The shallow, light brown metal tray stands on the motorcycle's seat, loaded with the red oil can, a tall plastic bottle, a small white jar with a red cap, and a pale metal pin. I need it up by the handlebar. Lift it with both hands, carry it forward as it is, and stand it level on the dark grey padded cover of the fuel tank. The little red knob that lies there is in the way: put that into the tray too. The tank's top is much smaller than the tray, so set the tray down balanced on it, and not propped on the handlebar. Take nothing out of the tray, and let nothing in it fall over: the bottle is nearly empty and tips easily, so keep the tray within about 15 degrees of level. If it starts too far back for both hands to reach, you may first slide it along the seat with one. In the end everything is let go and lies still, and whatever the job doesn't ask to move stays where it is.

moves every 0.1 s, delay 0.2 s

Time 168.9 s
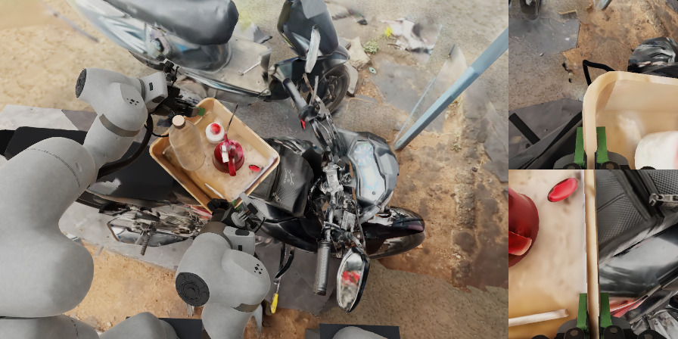C567 R484718317516572568567542439011e533631181 L458710389564573525567464435010e411621262

R525468497510511502490 L541494504501503498490
R525471497510511502490 L543498504500504498490
R525474497510511502490 L544501504500504498490
R524475497510511502490 L544503505500504498490
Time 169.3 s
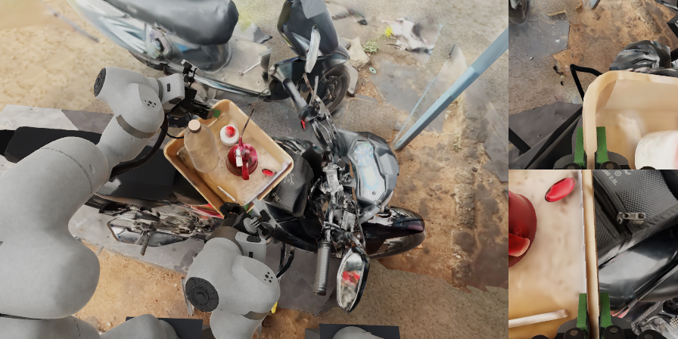C567 R492719314521572566564542435011e535633176 L470710387565573523564465431010e413621263

R519482500510510502490 L538510507500503498490
R513485502510509502490 L529514508500502497490
R506483505510508503490 L519511510
R501485507511507503490 L511512512
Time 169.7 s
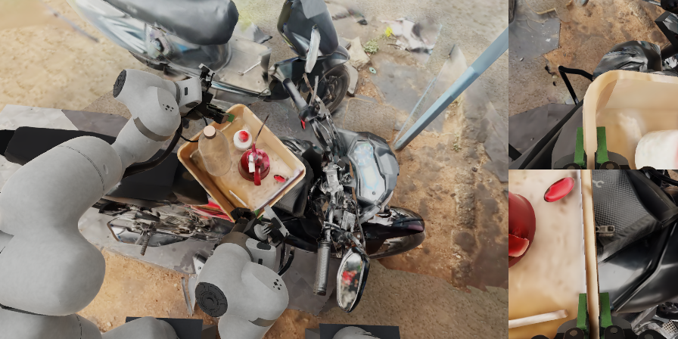C567 R499722311525572565561541432011e537634174 L480714385566573519561464429010e414622265

R497485509511506504490 L506510513
R496485511511505504490 L504509514503499498490
R495482511511505503490 L503505515503499498490
R495481511511505503490 L503504515503499499490
